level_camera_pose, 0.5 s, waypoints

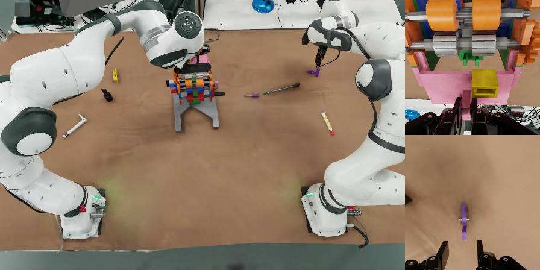R 596 1061 864, 19 98 -10, 49 0 87, 42. L -44 801 681, -3 89 45, -100 2 -9, 13. Camera 1172, 0 92 39, 100 0 0
R649765466519598490549500587042 L489700420497589545400502491013

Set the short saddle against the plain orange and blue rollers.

L490702414498590544401502490000
